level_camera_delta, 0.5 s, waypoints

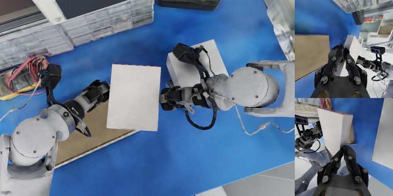R 36 711 152, -74 67 7, 67 73 10, 0. L -112 710 184, 50 59 64, 55 -78 28, 0. Camera 887, 0 98 21, 100 0 0

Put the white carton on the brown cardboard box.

R429505490500476502500 L441508459500480498500
